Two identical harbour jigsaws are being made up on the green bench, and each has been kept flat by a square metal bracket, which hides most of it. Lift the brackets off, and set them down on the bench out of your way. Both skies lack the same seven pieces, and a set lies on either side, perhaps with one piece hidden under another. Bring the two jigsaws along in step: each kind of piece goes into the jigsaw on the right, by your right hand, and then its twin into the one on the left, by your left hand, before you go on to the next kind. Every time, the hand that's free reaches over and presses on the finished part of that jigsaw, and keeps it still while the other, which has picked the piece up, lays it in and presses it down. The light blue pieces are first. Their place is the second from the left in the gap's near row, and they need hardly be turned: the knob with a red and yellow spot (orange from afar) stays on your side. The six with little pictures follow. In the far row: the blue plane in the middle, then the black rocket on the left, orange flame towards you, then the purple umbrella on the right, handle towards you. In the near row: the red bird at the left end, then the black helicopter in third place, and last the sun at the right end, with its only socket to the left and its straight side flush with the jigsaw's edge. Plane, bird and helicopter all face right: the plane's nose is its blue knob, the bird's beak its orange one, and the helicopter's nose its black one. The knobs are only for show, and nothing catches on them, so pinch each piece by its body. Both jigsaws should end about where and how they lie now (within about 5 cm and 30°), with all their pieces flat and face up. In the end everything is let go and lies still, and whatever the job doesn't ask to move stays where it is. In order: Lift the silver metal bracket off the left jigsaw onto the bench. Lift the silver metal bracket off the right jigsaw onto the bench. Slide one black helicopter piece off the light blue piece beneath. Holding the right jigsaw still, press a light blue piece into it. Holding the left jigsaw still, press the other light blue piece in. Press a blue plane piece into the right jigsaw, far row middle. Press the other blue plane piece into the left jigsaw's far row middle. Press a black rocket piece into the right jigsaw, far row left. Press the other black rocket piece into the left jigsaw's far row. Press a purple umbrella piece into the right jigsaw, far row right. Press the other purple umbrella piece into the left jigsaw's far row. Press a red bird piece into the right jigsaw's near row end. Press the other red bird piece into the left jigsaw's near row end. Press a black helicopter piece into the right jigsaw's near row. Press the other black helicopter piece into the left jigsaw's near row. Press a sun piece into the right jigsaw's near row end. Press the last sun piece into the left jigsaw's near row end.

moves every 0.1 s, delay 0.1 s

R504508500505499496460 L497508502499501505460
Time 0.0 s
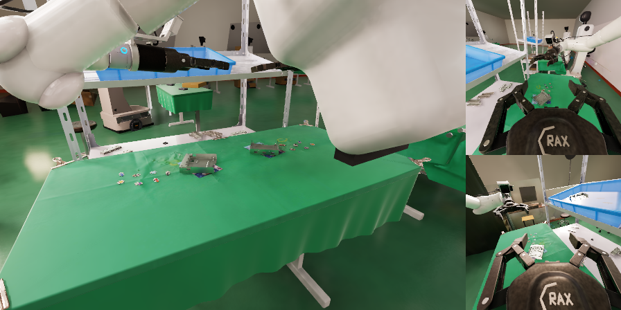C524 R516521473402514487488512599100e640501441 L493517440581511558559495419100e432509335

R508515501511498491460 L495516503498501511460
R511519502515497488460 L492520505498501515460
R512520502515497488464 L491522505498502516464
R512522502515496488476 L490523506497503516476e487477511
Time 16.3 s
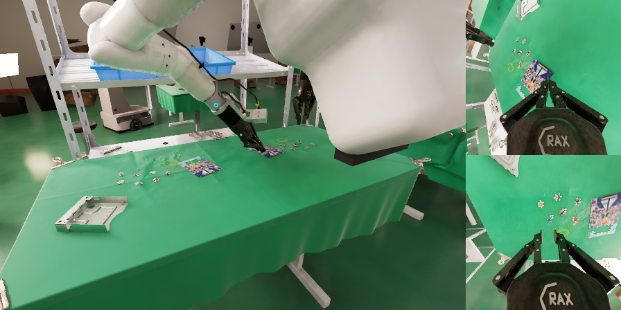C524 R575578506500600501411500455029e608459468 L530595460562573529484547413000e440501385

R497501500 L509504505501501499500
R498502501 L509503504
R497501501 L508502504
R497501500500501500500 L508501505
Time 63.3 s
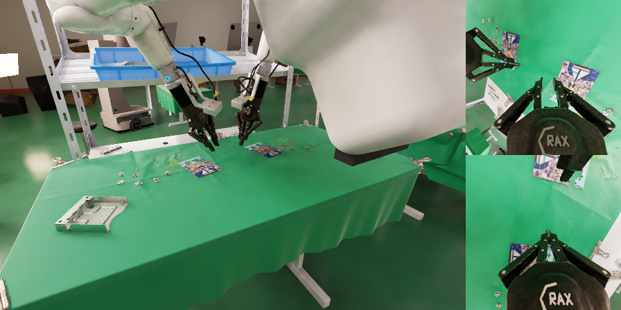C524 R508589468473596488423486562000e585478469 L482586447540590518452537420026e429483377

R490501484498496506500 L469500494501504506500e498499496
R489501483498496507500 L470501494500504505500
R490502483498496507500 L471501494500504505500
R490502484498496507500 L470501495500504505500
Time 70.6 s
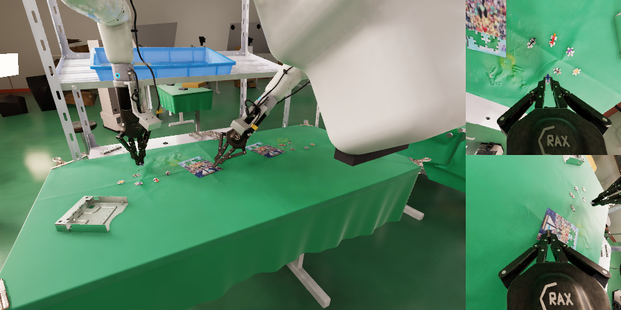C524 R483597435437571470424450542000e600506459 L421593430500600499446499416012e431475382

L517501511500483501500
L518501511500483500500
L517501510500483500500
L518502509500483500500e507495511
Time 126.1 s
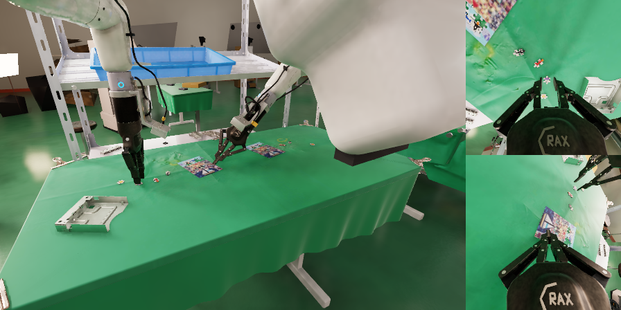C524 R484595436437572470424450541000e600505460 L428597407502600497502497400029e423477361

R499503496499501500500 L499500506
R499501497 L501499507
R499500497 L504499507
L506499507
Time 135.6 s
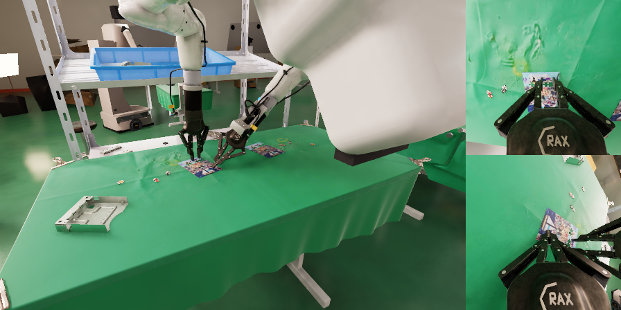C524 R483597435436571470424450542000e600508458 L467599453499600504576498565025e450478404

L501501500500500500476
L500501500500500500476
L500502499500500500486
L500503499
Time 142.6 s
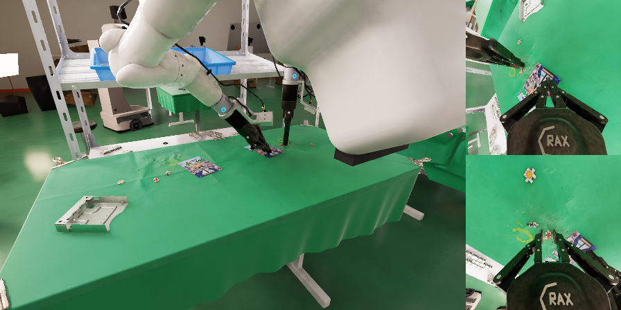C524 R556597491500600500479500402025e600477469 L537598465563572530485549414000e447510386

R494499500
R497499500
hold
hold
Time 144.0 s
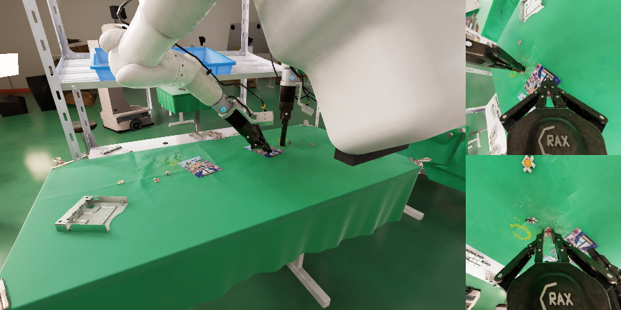C524 R553598491498600501480500402017e599478469 L537598465563571530485549414000e447510386

R502501501500500500494
R502501500
hold
hold
R498493499500504499490 L500502500
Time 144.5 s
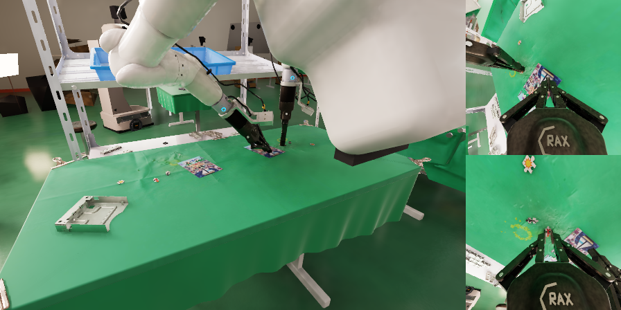C524 R553598491498600501480500402013e598478469 L537598465563571530485549414000e447510386

R495487498500507499490 L500503500
R487485498500512500490 L500504500
R484489496500517501490 L501504499
R484493496500518501490 L502503499
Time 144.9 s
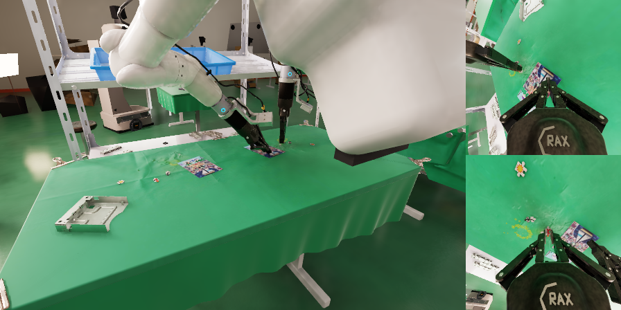C524 R551594491500600501465500406012e596476470 L536598465563571530485549414000e447511386

R487496497500518501490 L502503499
R488498497500519500490 L501502499
R489499498500519500490 L501503499
R489499498500518500490 L501502499
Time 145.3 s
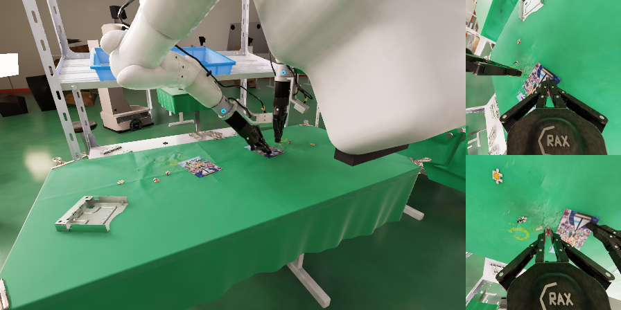C524 R547593490499600501440500420012e593476470 L537599465563571530485549414000e448511386

R491499499500519500490e492494501
R490499499500519500490e492494501
R489499499501519501490
R489500498501519501490
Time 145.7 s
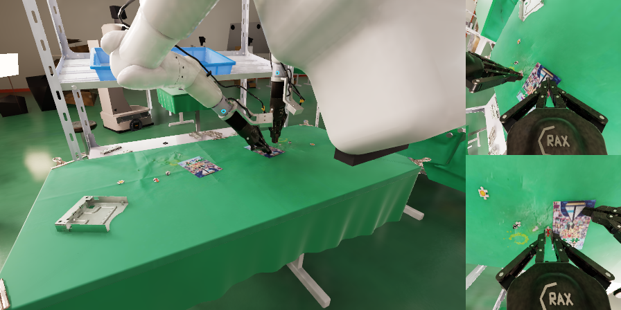C524 R544594489500600501419500441012e589475470 L537599465563571530485549414000e448511386

R491500498500518500490
R491500498500519500490
R491500497500519500490
R490501498500519500490 Le498495502
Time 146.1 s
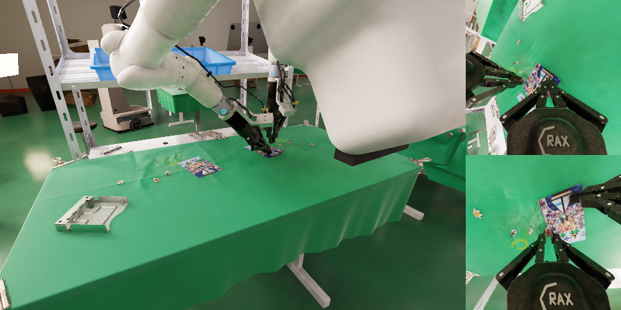C524 R541594489500600501406500467012e587475470 L537599465564571530485549414000e448511386

R490501498500519500490 Le498495502
R491500498500519500490 L498501500
R491500498500519500490 L498501500
R491500498500519500490 L498501500
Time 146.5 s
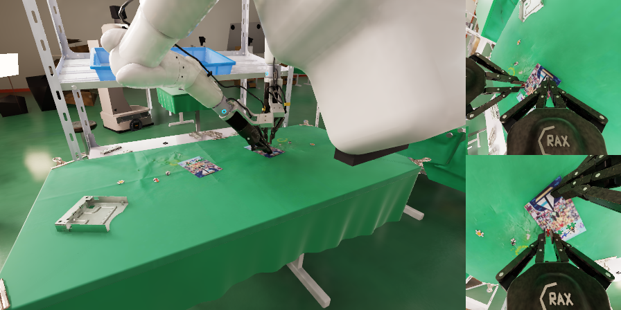C524 R538594488500600501400500495012e583476470 L537599465564571530485549414000e448510386

R490500497500519500490
R491500498500519500490
R491500498501519500490
R491500498501519500490
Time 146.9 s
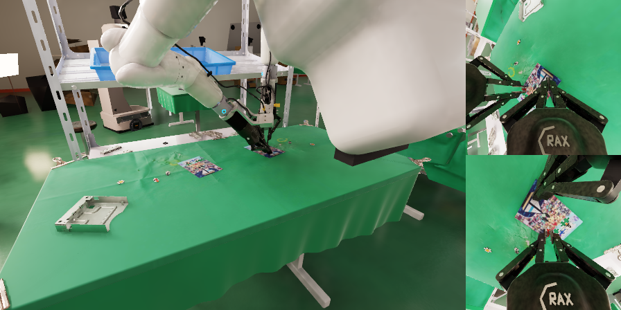C524 R535595487501600501403500525012e580476469 L537599465564571530485549414000e447510386

R490501497500518500490
R490501498500519500490
R489501497500519500490e490496499
R488501496500518501490e489496498
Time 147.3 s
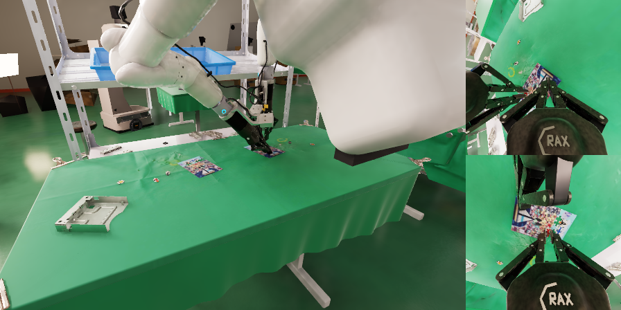C524 R532595486501600501414501552012e576477468 L537599465564571530485549414000e447510386

R486500497500518501490
R491499498500511500490
R491500498500507500490
R492500498500508500490
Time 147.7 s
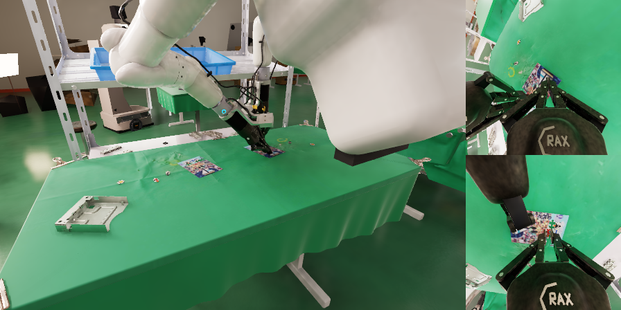C524 R528596485501600501427500568012e572476468 L537599465564571530485549414000e447510386

R491500498500508500490
R492501497500507500490
R495500498500504500490
R496501498
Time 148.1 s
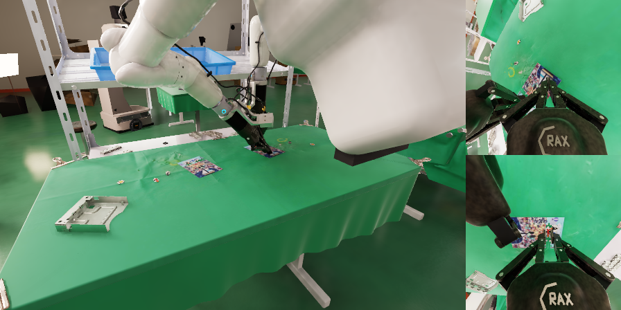C524 R526596484501600501435500576012e570477467 L537599465564571530485549414000e447510386

R496501499
R496502499
R497501500
hold
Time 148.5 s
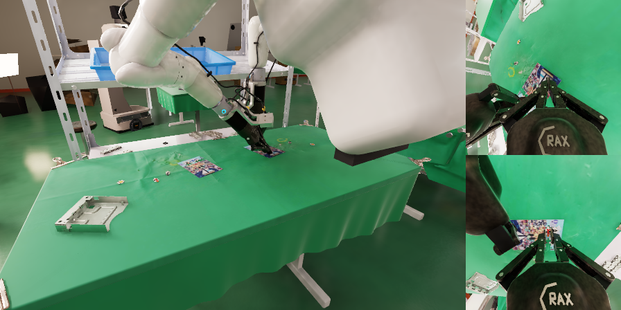C524 R525597484502600501435500576012e568477466 L537599465564571530485549414000e447510387

hold
hold
Le498496502
Le498496502
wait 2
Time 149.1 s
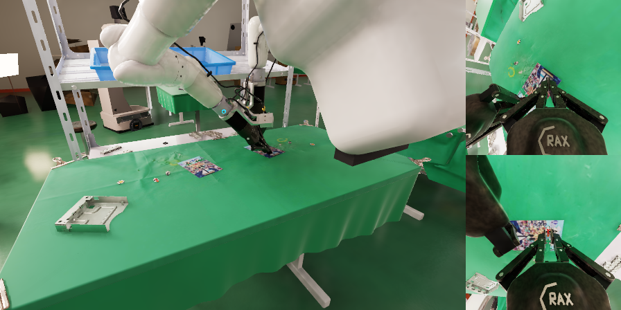C524 R524597484502600501435500576012e568477466 L537599465564571530485549414000e447509387

hold
hold
R499500501
hold
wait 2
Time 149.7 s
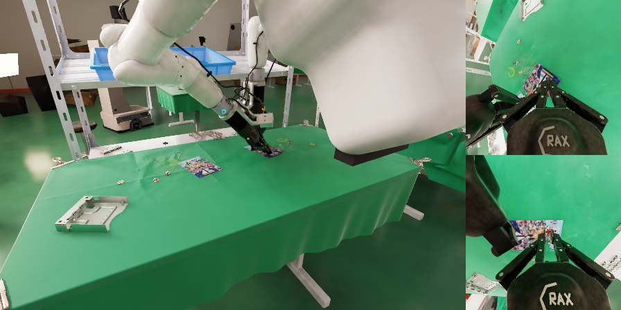C524 R524597484501600501435500576012e568477466 L537599465564571530485549414000e447509387

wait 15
R500500499500500500514
R500500499500500500506
hold
hold
hold
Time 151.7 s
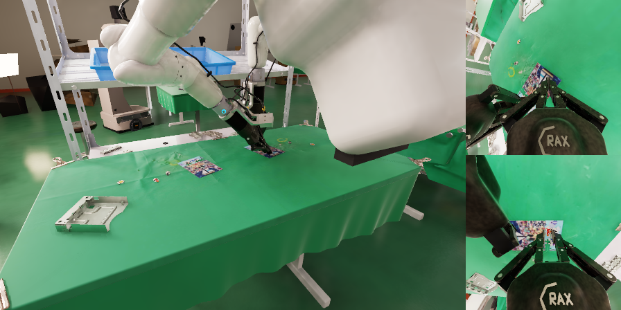C524 R524597484501600501435500576018e568477466 L537599465564571530485549414000e447509387

hold
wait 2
R501501501500500500482
R501501501500500500482
R501502500500500500490
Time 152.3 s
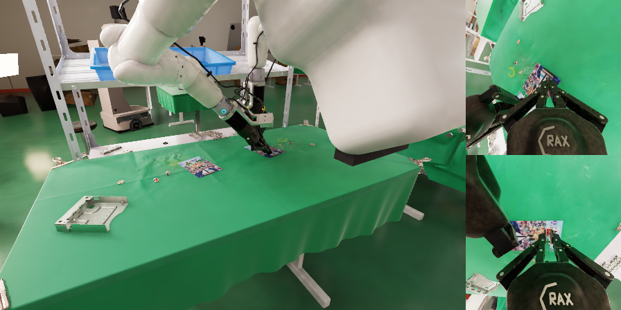C524 R524597484501600501435500576005e568477466 L537599465564571530485549414000e447509387

R500503500
R500504500
R500503500 L500501500
R500502500
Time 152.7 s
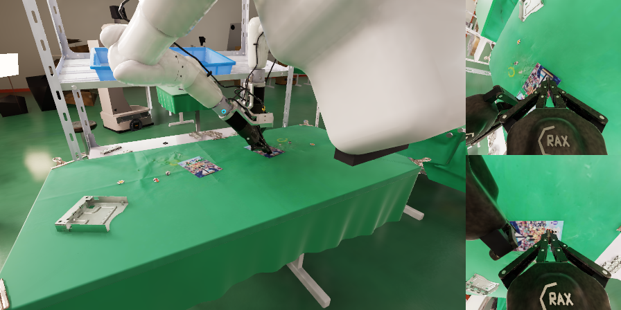C524 R524598484501600501435500576000e568478466 L537599465564571530485549414000e447509387

hold
R500501500
R500500500 L500500499
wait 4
R500493500 L501493499
R500485500 L501485500
R496483495499499502500 L491478495501502502500
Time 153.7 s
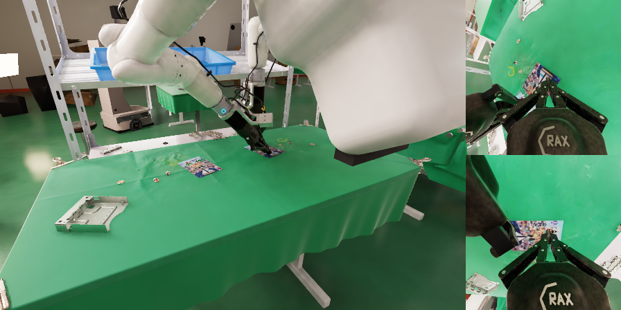C524 R524596484501600501435500576000e568477466 L536599464563572529485548414000e446508387

R491486490498498504500 L482473492501502503500
R491489488498498504500 L476476491501502504500
R490489488498498504500 L475476491501503504500
R489490487498497504500 L475476489500503504500
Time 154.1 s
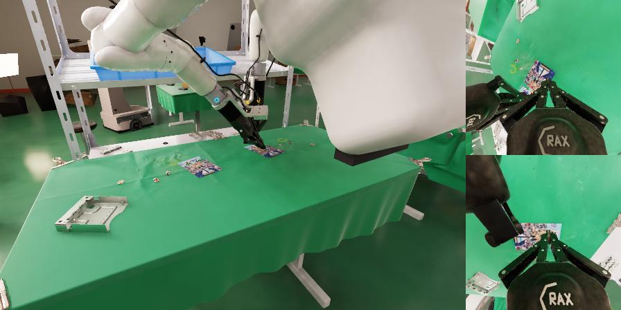C524 R521591480497600499433499574000e571474468 L528591460560575528479548414000e440500385

R490492489499497504500 L480478491500502503500
R489493488498497505500 L479484490500503504526
R488494486497496506500 L476489487499504505526
R486497484497495507500 L472494485499505506521
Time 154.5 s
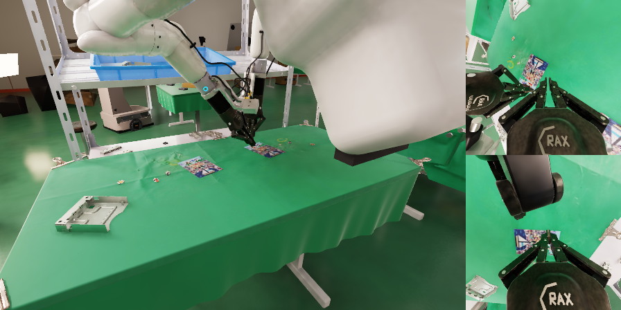C524 R517589476491600496430496571000e575473468 L517587455555580524472545415012e435493383

R487500482497495507500 L473497485500505506506
R487501482497495508500 L472500485499505506500
R487501482497495508500 L473500485499505507500
R487502483497495508500 L473499486499505507500
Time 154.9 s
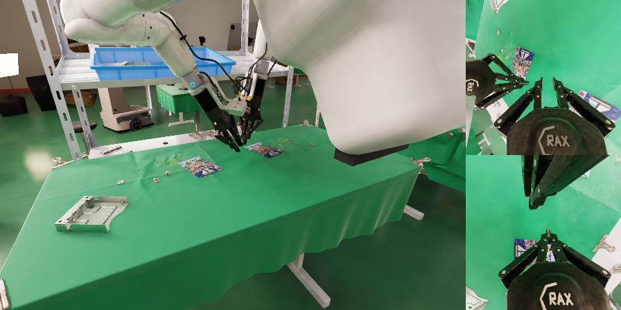C524 R512589469481598492425491566000e580476469 L504588448548586519462540417026e432488380

R486502483497495508500 L473499486500506506500
R487502483497495508500 L472500486500505506500e496496494
R487501482498495508500 L472501485499505507500
R487502482498495509500 L474500486499506507500
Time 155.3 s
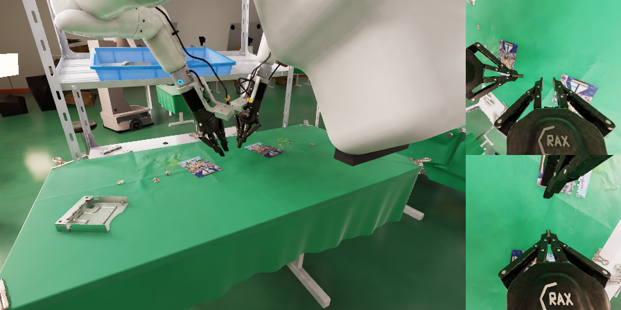C524 R506590462471595486422485560000e586480469 L491589441539591514452533419026e430485378

R486502483498495509500 L474500486499506506500
R488502484498496508500 L473501486499506506500
R486501483498496508500 L472502486499505506500
R487502483498495509500 L473501486499506507500
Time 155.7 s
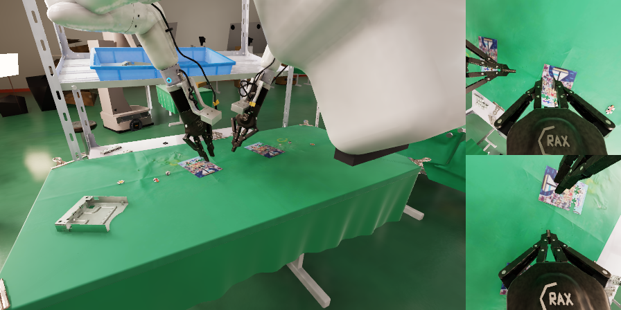C524 R500591456461590482420476555000e592486468 L478591434530595509442526423026e429482377

R487502483498495509500 L473501486499506507500
R487502483498496508500 L474501487499506506500
R486501482498496508500 L473501486499506506500
R486501482498496509500 L473502486498506506500
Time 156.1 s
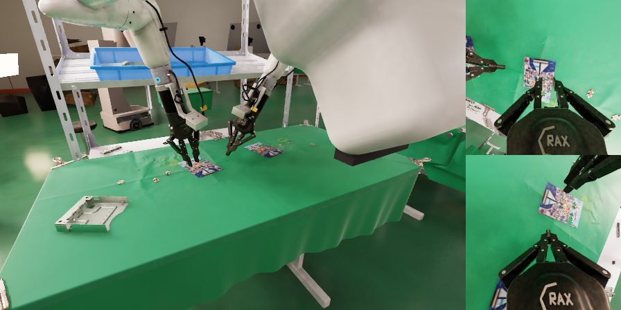C524 R495592449452584477420467550000e596492466 L465593428520598505433517427026e428480375

R487501483498496509500 L473502486498506506500
R487502483499497509500 L473502487498506506500
R487502484499497508500 L474501487498506506500
R493501489500498505500 L487500493499503503500
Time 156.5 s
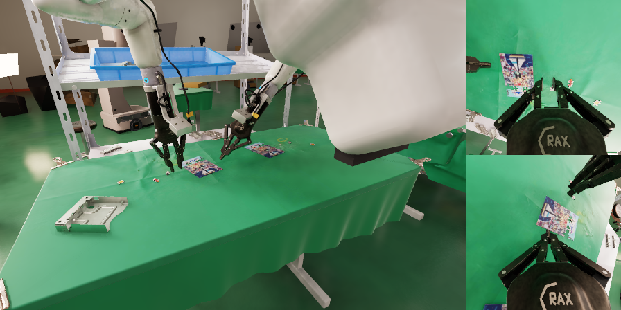C524 R489593442443577473421458545000e599498463 L451595421510599499426507433026e427478373

R492501493499499504500 L490500495500503503500
R492501492500498504500 L488501494500504503500
R493503490499499503500 L487501493499504503500
R494501492 L493500496
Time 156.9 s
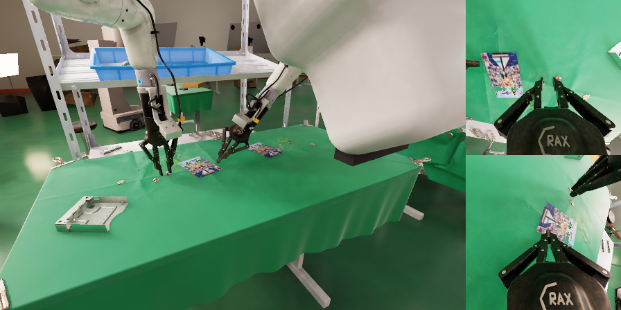C524 R486595439439574471423453543000e600502461 L444596417504600497423502436026e426478372

R495501494500500502500 L496500499500502500500
R495501496 L497501499501502500500e499493499
R497501495499499501500 L498502499e499493499
R497500496 L500500502501501500500
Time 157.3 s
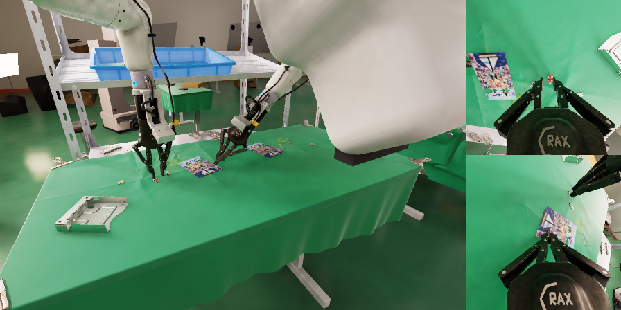C524 R485595436438572471424451543000e600504460 L440597415502600496422499438026e426477371

R497501496 L500500503
R497501496500500501500 L500500501
R497501497 L500501501501501500500
R499501497 L502501501
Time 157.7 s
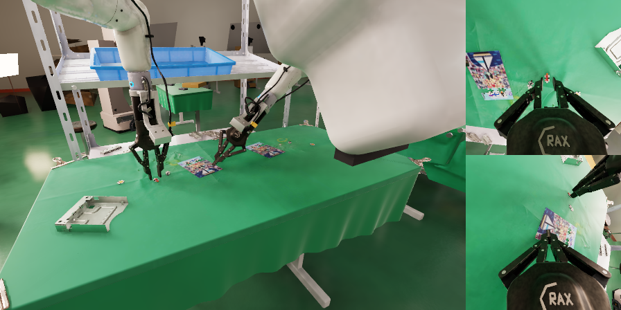C524 R483596435437572470424451543000e600505460 L437598414500600496421498438026e425476370

L505500502
R499499498 L506499503
L507499504
L507499504
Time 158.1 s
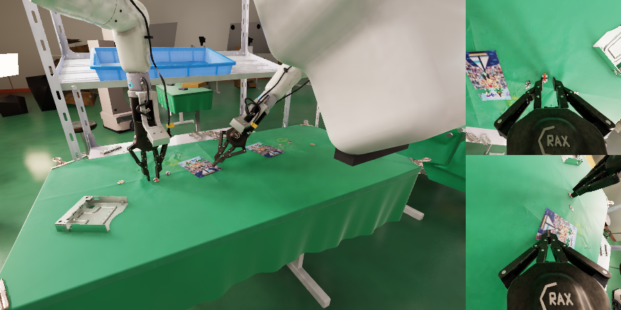C524 R483596435437572470424451543000e600505459 L436598413500600496421497438026e425476370

L507499504
L506499503
L505499503
L503499502
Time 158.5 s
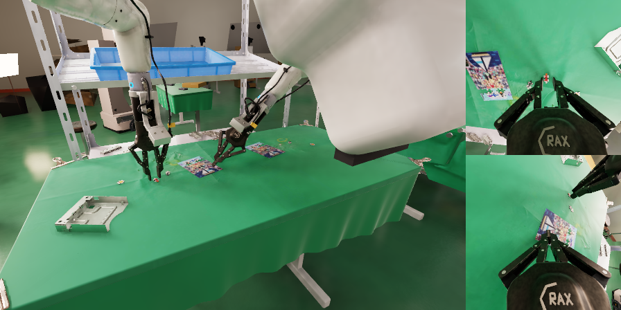C524 R483596435437572470424451543000e600505459 L437598414500600497421498439026e425476370

hold
hold
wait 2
L500503500
L500505500
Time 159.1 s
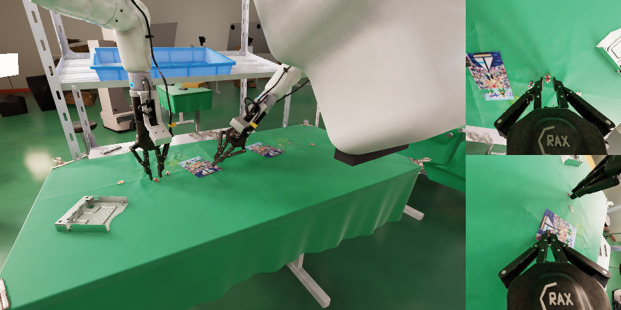C524 R483596435437572470424451543000e600505459 L438598414501600497421499439026e425476370

L499506499
L498505499
L498504499499500500491
L498503499499500500491
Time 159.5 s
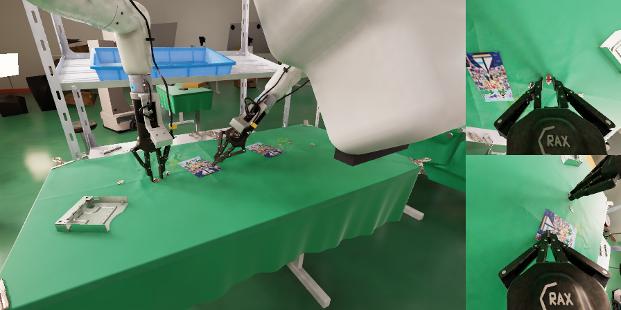C524 R483596435437572470424451543000e600505459 L438600415501600497421499439025e425477370

L499501498499500500487
L497501497500500501491
L497501497500500501494
L498501497
